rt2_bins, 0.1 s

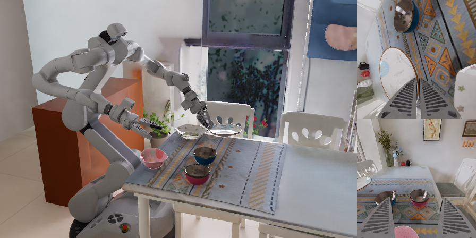R 344 -256 223, 94 1 -35, 1 -100 0, 119. L 500 175 113, 63 -24 -74, -70 25 -67, 5. Camera 965 -1676 856, -31 89 -34, 94 33 0

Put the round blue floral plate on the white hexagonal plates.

0 128 128 128 128 128 128 3 113 137 131 129 128 129 255
